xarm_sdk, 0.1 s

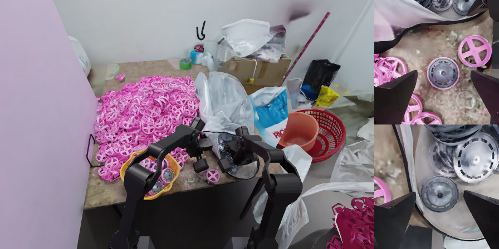R 370 -210 25, 16 8 -98, 39 -92 -2, 68. L 381 -47 69, 10 -37 -92, -97 -26 0, 75. Camera -124 31 836, 69 -1 -72, 0 -100 2
right.set_servo_cartesian([370.4, -210.1, 24.8, -179.1, -10.2, 22.7])
right.set_gripper_position(670)
left.set_servo_cartesian([380.5, -47.1, 69.1, -179.7, -22.9, -75.1])
left.set_gripper_position(737)

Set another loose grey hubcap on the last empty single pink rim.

right.set_servo_cartesian([370.3, -210.1, 21.6, -178.6, -10.5, 22.6])
right.set_gripper_position(669)
left.set_servo_cartesian([380.6, -47.5, 54.2, -179.7, -22.9, -75.1])
left.set_gripper_position(748)
